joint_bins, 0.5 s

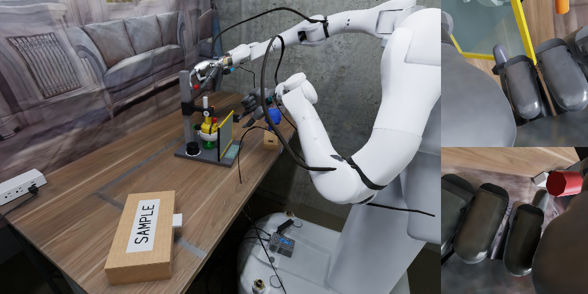R joints 32 -31 -121 -49 52 35 14, 708 -18 255, -14 70 -70, -98 -19 1, 37, tips -45 -137 236, -42 -186 236, -13 -141 136, 7 -140 130, 21 -146 122. L joints 55 29 33 -142 108 -34 -50, 454 37 165, 64 48 -60, 68 -71 16, 47, tips -65 142 221, -64 200 221, -25 149 130, -6 151 126, 10 156 118. Camera 98 807 546, 44 -74 -51, -86 -51 0

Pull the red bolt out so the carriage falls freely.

136 118 134 135 135 134 152 109 128 128 128 128 128 128 128 128 128 128 128 128 128 128 128 128 128 128 128 128 128 128 135 128 128 128 128 128 128 128 128 128 128 128 128 128 128 128
